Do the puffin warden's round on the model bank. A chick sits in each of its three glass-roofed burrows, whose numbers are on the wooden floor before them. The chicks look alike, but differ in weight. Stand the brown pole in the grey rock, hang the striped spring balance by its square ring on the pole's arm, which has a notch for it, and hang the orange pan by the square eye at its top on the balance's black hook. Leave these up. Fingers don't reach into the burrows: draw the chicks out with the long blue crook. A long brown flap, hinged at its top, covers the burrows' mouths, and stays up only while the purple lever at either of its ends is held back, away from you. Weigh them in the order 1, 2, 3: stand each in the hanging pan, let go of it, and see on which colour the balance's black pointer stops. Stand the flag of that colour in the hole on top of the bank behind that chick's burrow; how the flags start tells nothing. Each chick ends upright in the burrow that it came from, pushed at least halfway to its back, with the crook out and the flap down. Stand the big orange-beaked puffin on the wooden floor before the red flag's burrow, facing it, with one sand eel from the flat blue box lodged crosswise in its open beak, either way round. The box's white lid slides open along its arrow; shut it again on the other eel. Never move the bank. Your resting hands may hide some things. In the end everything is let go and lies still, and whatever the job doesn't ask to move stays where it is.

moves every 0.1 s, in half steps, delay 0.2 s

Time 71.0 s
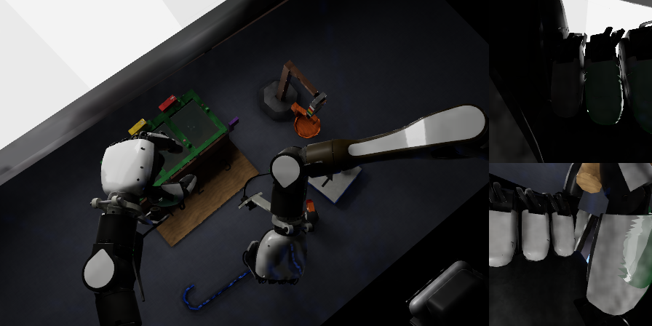C577 R517797271518598496514501599020 L476747304587530540462489592039

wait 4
R500482502
R499464504
R498456502
R495456503
R498474502
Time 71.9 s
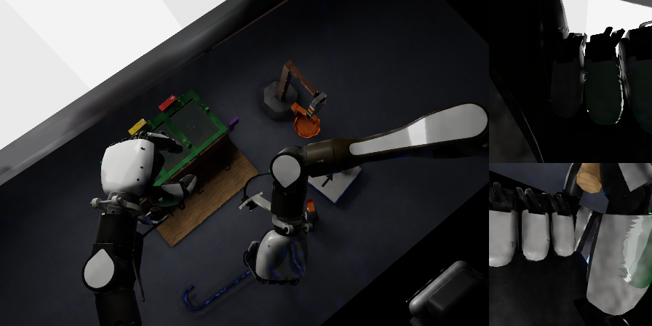C577 R517793271519598496515501599020 L476747304587530540462489592040

R500488500
hold
hold
hold
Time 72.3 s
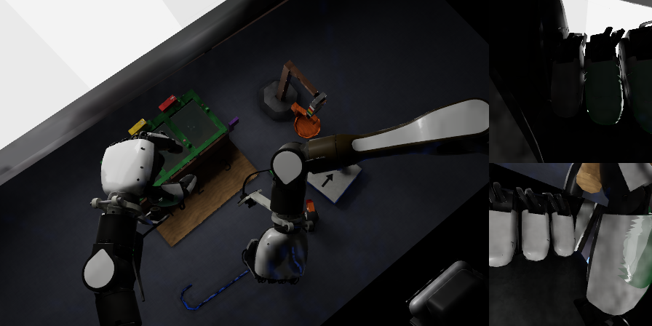C577 R517790270518598496515501599020 L476747304587530540462489592040

hold
R497500495500508502490 L496510489498502508529
R496502491498516502490 L492520480496506516529
R493504486496526501490 L481536465494508525523
R493504484496532501490 L473546455493510531513
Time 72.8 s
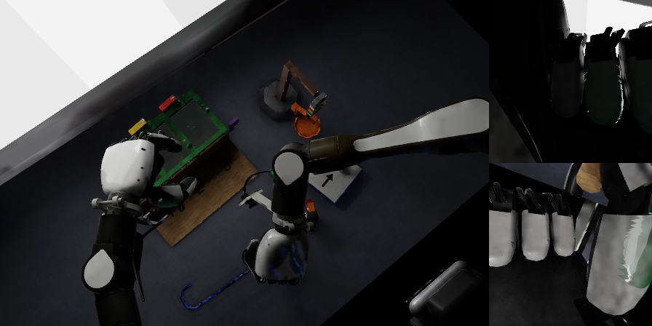C577 R516790270517598495519501598020 L475749303586535538464488592055

R492504480496536501490 L468550450490512533508
R493504478496538501490 L467550447490512533506
R495502487496524501490 L477532464493508521505
R497502487496524501490 L477532464493508521505
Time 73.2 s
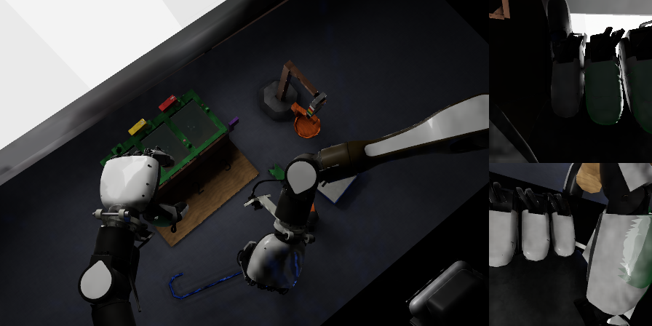C577 R514790266515598489542504591020 L470758294578556529475485596063

R493502484496532501490 L472540459491512529500
R495502487498524502490 L481530467494508519500
R497502485496524501490 L477530464491508521500
R496502483496532501490 L473538457489512528500
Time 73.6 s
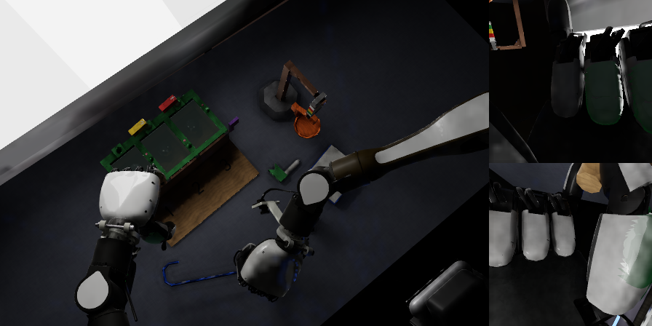C577 R513790263511598484556507582020 L465765288569569521483487598064

R496502481494538499490 L466546449488516536500
R497500477494540499490 L464544449488516534500
R498500475496540501490 L465542447486514534500
R498500473496538501490 L467540447486514534500
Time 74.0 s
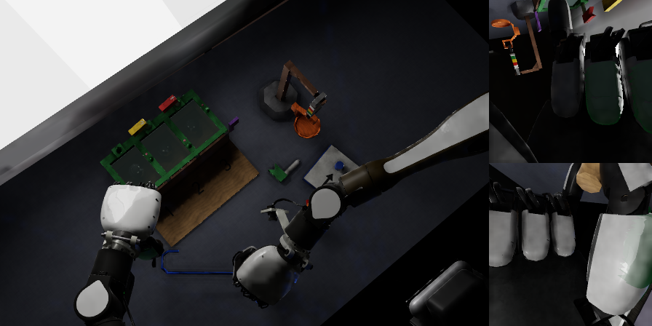C577 R512791260507597479574509566020 L459772280553584510496490599064

R506500475496538499490 L472534459487514528500
R510500482497538497490 L476526472489510520500
R522500495499538496490 L473514500493506511500
R533500508501538494490 L470506524
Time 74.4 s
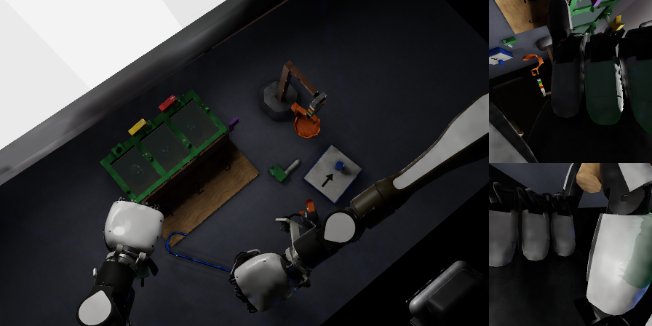C577 R512790257500597476590510543020 L454779273536593499507498600064

R545502517503538495490 L471498538
R554504525506540493490 L476496544
R562504524506538491490 L480500543
R561502520506534491490 L479504540
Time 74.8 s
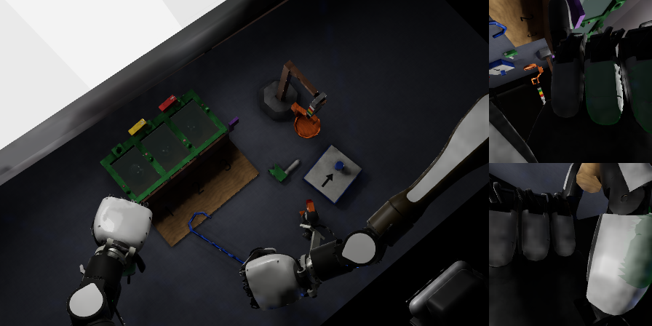C577 R519791259498597477598507519020 L447779276534594497507501600064

R541500511503522495490 L489504528
R533500510503518497490 L490510524
R532500513505518497490 L490516524
R524500510503512497490 L494514519
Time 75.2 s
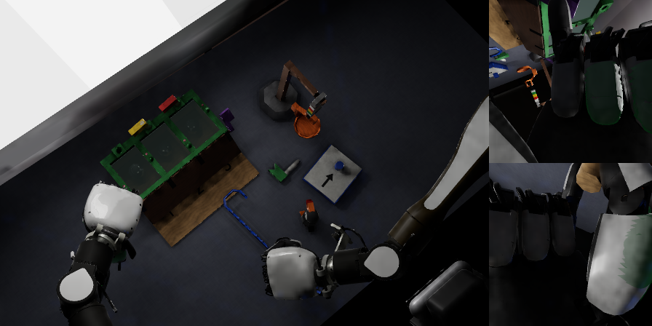C577 R528791262498598480600502501020 L444780281534594497507500600064

R508500512502506498490 L500510510
R494498519 L503504505
R492498517 L502502502
R490498516
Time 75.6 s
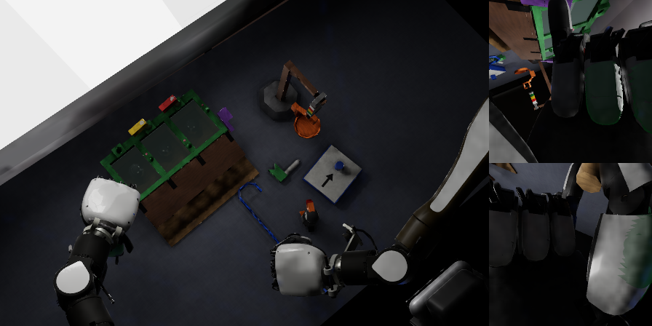C577 R531791264499598481600500495020 L442781283534594498507500600064

R490500516
R488500518
R488500516
R488502516
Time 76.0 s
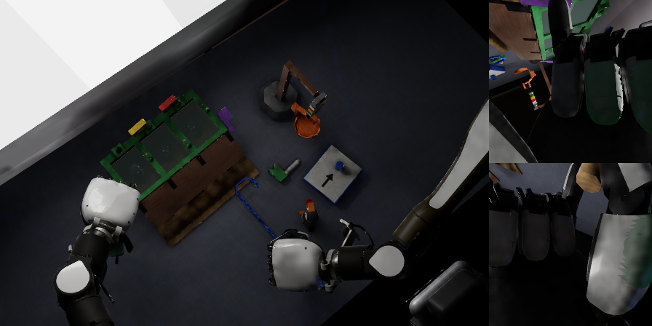C577 R529790267498598482600501495020 L442781283534594498507500600064

R488500516
R491500512
R496500509
R497500503
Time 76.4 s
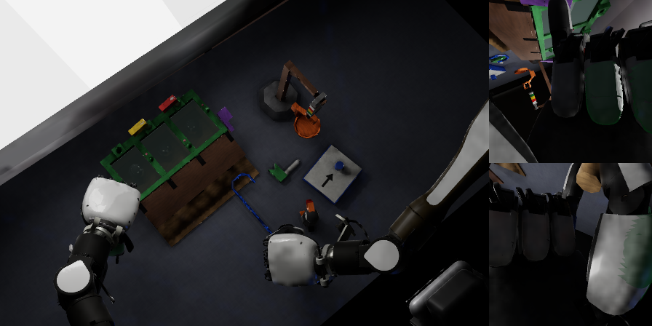C577 R527790269498598482600501495020 L443781284535594497507500600064

hold
hold
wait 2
L500506502
L497510505
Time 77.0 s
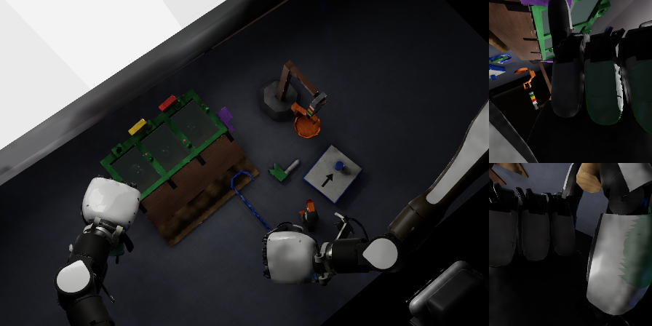C577 R527790269498598482600501494020 L443781284535594497507500600064

L494512507
L494512507
L495514505
L497514505
